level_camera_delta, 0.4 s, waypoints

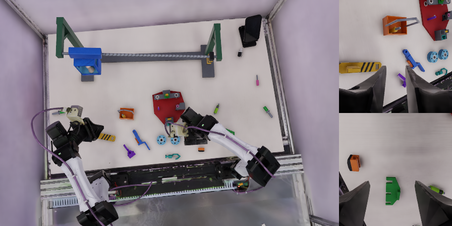R 143 1308 161, -17 99 -1, -7 -1 100, 69. L -290 1207 172, 42 61 67, 87 -48 -10, 27. Camera 1391, 1 98 19, 100 -1 0

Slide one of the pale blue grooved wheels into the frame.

R444507484495497526499 L500500500500500500501
